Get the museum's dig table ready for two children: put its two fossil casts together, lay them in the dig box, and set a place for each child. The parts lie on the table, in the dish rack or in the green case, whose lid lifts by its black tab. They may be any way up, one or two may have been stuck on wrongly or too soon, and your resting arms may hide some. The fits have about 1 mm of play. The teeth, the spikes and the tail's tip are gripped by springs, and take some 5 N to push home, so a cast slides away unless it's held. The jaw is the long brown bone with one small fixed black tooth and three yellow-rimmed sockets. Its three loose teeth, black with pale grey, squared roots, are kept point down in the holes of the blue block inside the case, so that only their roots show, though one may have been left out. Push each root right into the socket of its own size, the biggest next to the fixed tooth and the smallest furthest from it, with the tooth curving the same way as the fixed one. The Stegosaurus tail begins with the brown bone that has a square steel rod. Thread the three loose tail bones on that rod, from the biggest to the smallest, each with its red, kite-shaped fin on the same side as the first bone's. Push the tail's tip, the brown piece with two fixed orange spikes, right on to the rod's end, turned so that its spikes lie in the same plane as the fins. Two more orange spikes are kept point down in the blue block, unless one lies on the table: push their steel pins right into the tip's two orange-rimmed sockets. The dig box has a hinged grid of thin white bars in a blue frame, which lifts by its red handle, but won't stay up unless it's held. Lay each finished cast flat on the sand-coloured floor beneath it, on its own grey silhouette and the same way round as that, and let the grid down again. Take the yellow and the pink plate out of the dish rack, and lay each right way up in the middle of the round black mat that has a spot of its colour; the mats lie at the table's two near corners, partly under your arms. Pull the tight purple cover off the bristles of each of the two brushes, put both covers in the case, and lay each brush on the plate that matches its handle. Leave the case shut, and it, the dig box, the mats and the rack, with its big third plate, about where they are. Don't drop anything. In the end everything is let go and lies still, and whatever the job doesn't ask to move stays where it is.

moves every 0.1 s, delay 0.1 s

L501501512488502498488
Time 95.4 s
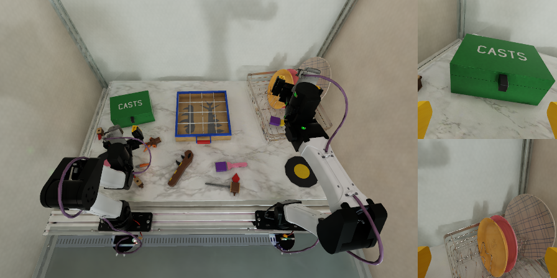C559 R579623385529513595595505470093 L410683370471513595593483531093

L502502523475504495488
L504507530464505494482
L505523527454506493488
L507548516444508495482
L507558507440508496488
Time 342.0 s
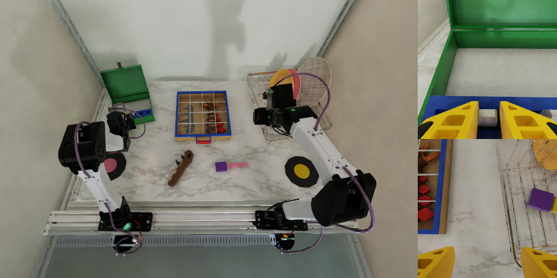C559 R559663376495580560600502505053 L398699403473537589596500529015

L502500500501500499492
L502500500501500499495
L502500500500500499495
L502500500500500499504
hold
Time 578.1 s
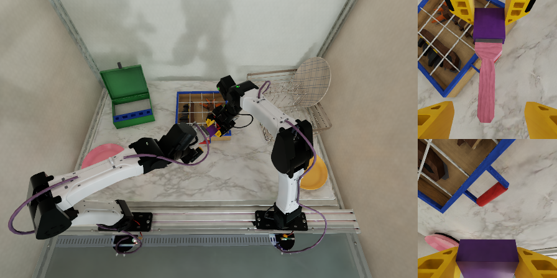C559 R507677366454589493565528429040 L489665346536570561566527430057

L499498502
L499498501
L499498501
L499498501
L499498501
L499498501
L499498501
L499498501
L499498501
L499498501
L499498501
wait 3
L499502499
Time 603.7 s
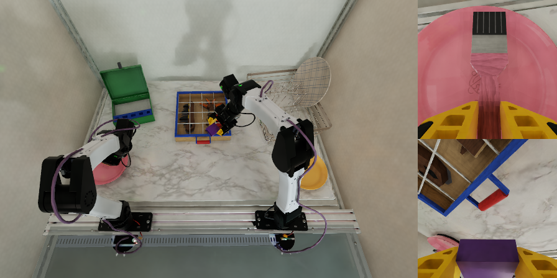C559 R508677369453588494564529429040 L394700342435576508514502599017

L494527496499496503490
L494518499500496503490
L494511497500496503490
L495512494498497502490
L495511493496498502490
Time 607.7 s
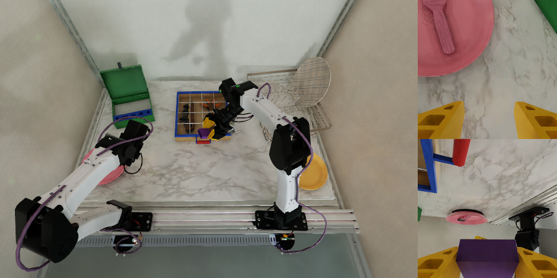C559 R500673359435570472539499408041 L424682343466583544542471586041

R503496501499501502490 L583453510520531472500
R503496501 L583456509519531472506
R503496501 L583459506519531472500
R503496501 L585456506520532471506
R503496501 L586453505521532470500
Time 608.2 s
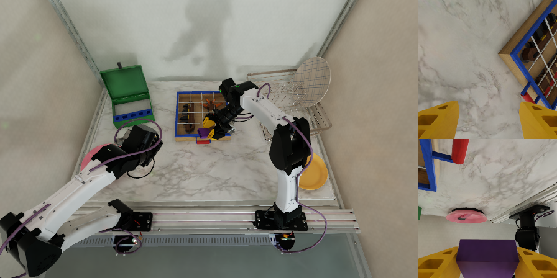C559 R500672359434570472539499408041 L452673344511578562556444561049

R503496501 L587453505520532471505
R502496501 L588451505520533471500
R501496500 L580459510518528474500
R500497499 L571468513516523478500
R500497498 L556469517515515483500
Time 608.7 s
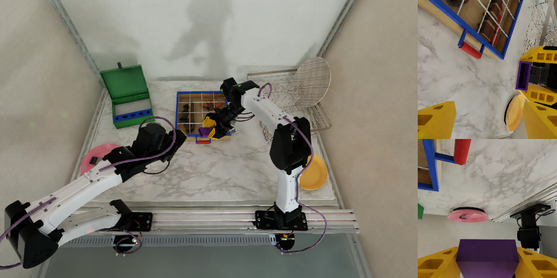C559 R500672360433569472538499407041 L479665347550561562553422533054

R500497498 L545463520515509485500
R500497498 L533463517514505487500
R500497498 L527462513513504488500
R500497498 L522461509512504489500
R500498499 L519461506510503489500
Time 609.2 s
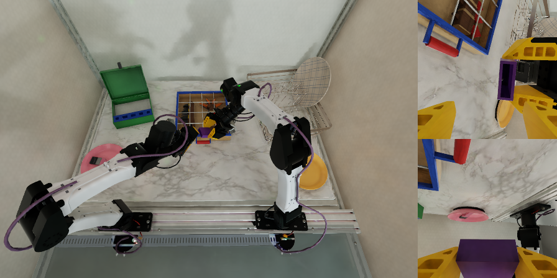C559 R500672360433569472538499407041 L488667352558554561550417526054

R500498499 L511474504507503494500
R500498499 L505486502504503498500
R500498499 L506486502504503498500
R501498499 L507485501504503498500
R501498499 L507485501504503497500
R501498499 L507484501504503497500
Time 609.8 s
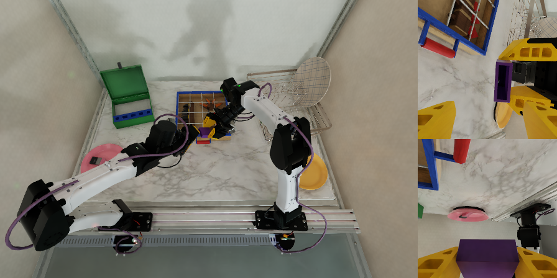C559 R500672360433569472538499407041 L489666352558553561549417526054

R501498499 L507484501504503497500
R501498499 L507484500504503497500
R501498499 L507484501504503497500
R500498499 L507484501504503497500
R500498499 L507484500504503497500
L507484501504503497500
L507484501504503497500
L507484501504503497500
L507484500504503497500
R500499500 L519474505509506493500
R500500500 L532463511513508489500
L535466515513508488500
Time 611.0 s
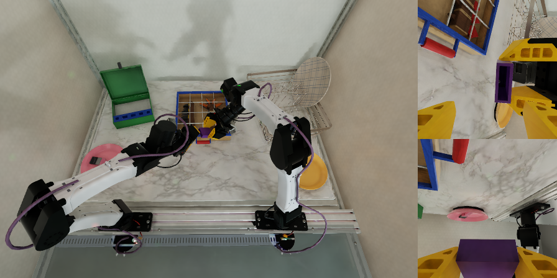C559 R500672359433569472538499407041 L490667353559553561550417525054

L533469517512506487500
L529472514511505488500
L527474513509503490500
L525474514509502491500
L525474514508501491500
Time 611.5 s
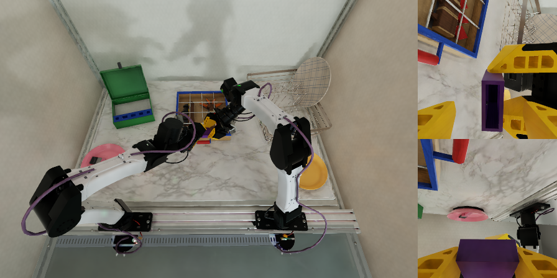C559 R500672359433569472538499407041 L496669358562549561547414521054

L521472511509502491500
L517471507509502492500
L507486503504501496500
L499502501500500500500
hold
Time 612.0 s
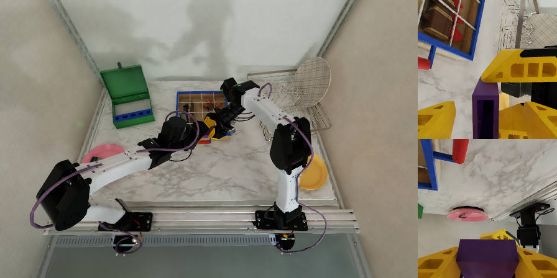C559 R500672359433569472538499407041 L498669360563548561547414520054

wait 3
L501499500500500499492
L501497500501500499492
L501496501501500499484
L501496501501500499484
L501496500501500499484
L501496501501500499484
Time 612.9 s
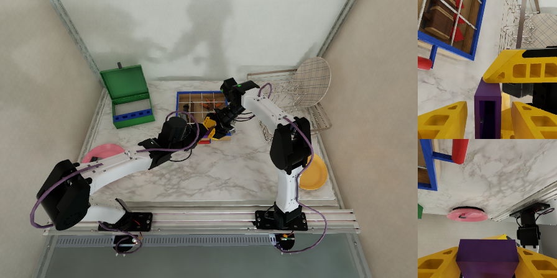C559 R500672359433569472538498407041 L498670360563548561547414520033

L501496501501500499484
L501496500501500499485
L501496500501500499488
L501496501501500499489
L501496500501500499493
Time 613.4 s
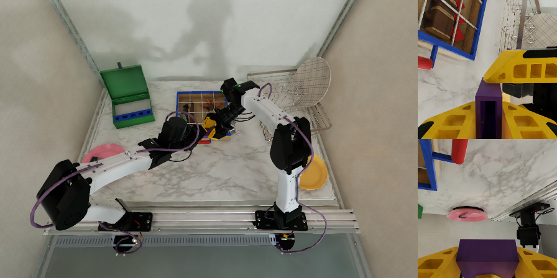C559 R501672359433568472538498407041 L498670360563549561547414521016

L502495500501500499493
L501496500501500499493
L502496500
L502496500
L501496500
L501496500
L501496500
L502496500
L501496500
L501496500
L502496500
L502496500
L501496500
L501496500
R500500501500500500516 L501496500
R500500501500500500516 L502496500
R500500501500500500515 L501496500
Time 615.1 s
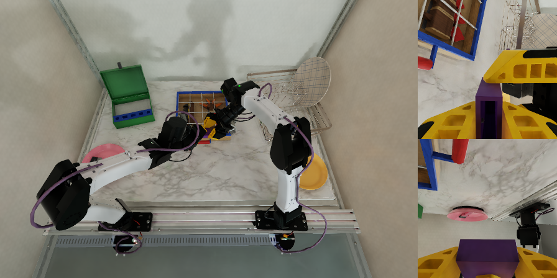C559 R500672359433568472538499407048 L498670360563548561547414521016

L501496500
L501496500
L501496500
R515492503499500498500 L506484501504501497490
R530484505498499496500 L511472501507502494490
R544481509505495495500 L510472502507502494490
R552488508510490494500 L509473503507502494490
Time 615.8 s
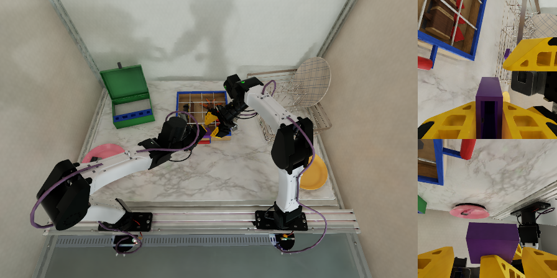C559 R504667362432569475538504407055 L498670360563548561547414521016

R553505500515483492500 L498475507506502497490
R552512496520477491500 L487477511504502500490
R551514500526473491500 L466487523500501508490
R552514504530470491500 L447496534497500514490
R553515510531468489500 L437499537495501518490
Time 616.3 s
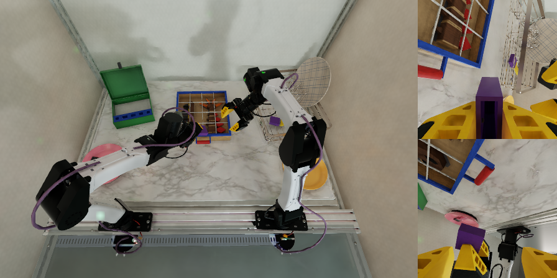C559 R522665368438577483555526421055 L491670365559552562550417523016

R553517514532466488500 L436505533494503520490
R553518514530464487500 L438512529491505522490
R554517513529463486500 L438516526489506522490
R554518518527462484500 L434516528489505523490
R554519522526461483500 L430515529490503524490
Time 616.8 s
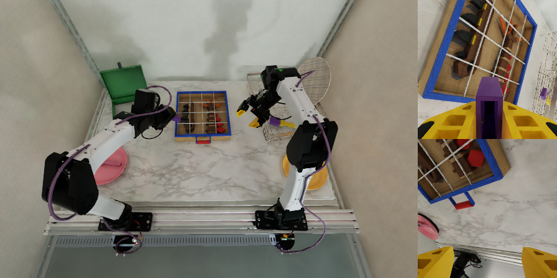C559 R541669374451587494581543461055 L462672383540569560567433532016

R554519523524460482500 L430514528490503524490
R554519524523460481500 L430513527490503524490
R556520524519459480500 L429512527489503525490
R556523524517458479500 L428512528489502525490
R557523524514457478500 L427513528488501525490
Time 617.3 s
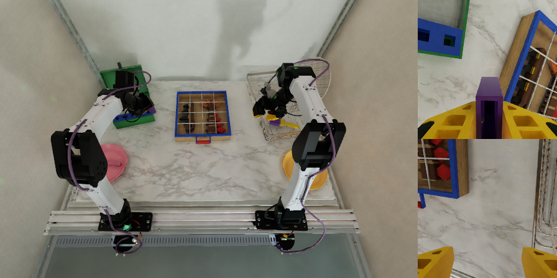C559 R559671380468595504594531513055 L434676398519583552581457539016

R558525523511457478500 L426514526488501525490
R558524524509457477500 L425514525487500525490
R559524523507457476500 L424513524487500525490
R559524522504457476500 L433520520487500522490
R559523522502456476500 L443528514487500519490
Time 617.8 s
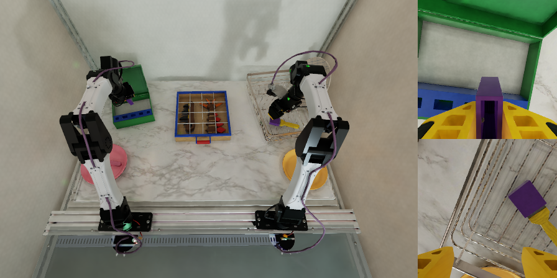C559 R579674387487599509580505560055 L405680415494589545589484543016

R558524517496456477500 L464541503487500513490
R557525509491457478500 L480549499489501508490
R550531506487462481500 L491544496492501505490
R543537501484468484500 L495539497495500503490
R529547498484478489500 L495529501498500503490
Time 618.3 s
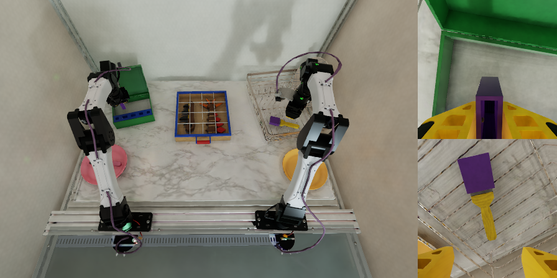C559 R597678395506599510541488590055 L394694417484593534590500544016

R519553496484486494500 L495521504
R512547495487493496500 L495515505
R510541496489496497500 L495512504
R509533495491500497500 L495512502499498502490
R509527496493502498500 L496512501499497501490
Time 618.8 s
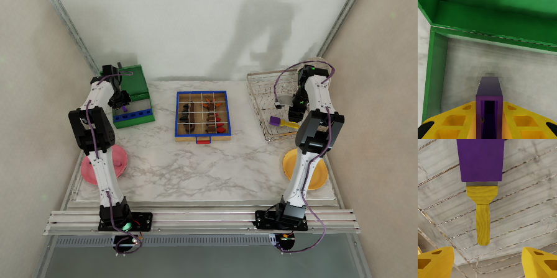C559 R601687396510599502526495596055 L394699417484592535590500543016

R509525495493502498500 L496512500498498502490
R508525495493501498500 L496511500498498502490
R505519497494500500500 L497509501499499501490
R502513499495500502500 L499507503500499500490
R502513498495500501500 L499506503
R502514497494500501500 L499506502
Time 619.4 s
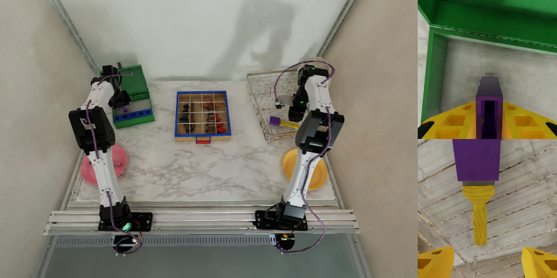C559 R601687397510599504526493596055 L394699417483592534590500543016

R502518493493500501500 L499506502
R502518493493500501500 L499506503
R502518493492500501500 L499506502
R502518493492500501500 L499506502
R502518493492500501500 L499506502
R501519492492501502500 L499506502
R501520492492501502500 L499506502
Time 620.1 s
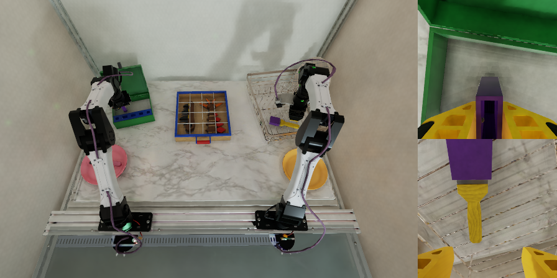C559 R601686398511599506525492596055 L394699417483592535590500543016

R501520492492501502500 L499506502
R501520492492501502500 L499506502
R501520491492501502500 L499504501
R501520492492501502500
R501518492492501501500
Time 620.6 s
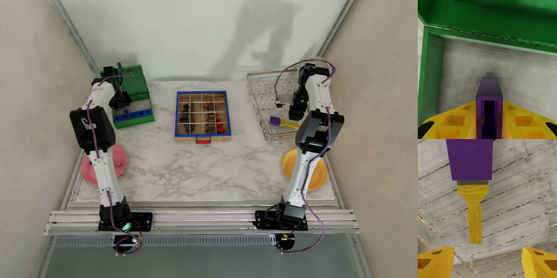C559 R601687398510599505526493596055 L394701418483593534590500543016

R501516492493500501500
R501514492493500501500
R501513493494500501500
R501513493494500501500
R501513493494500501500
R501513493494500501500
R501513493494500501500
